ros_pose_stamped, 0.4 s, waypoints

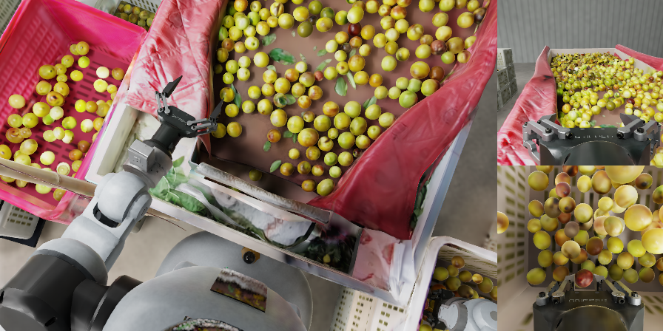R 180 -463 -84, 1 0 -100, -99 -10 -1, 29. L 423 227 200, 96 -13 -25, -13 -99 0, 102. Camera 140 9 1160, 16 7 -98, 37 -93 0
right_pose: {position: {x: 0.1796, y: -0.4626, z: -0.0842}, orientation: {x: -0.742, y: 0.670, z: -0.003, w: 0.002}}
right_gripper: {position: 0.0293}
left_pose: {position: {x: 0.4233, y: 0.2267, z: 0.1997}, orientation: {x: 0.790, y: -0.051, z: 0.609, w: 0.041}}
left_gripper: {position: 0.1018}

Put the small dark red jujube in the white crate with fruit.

right_pose: {position: {x: 0.1790, y: -0.4621, z: -0.1292}, orientation: {x: -0.740, y: 0.672, z: 0.001, w: 0.001}}
right_gripper: {position: 0.0180}
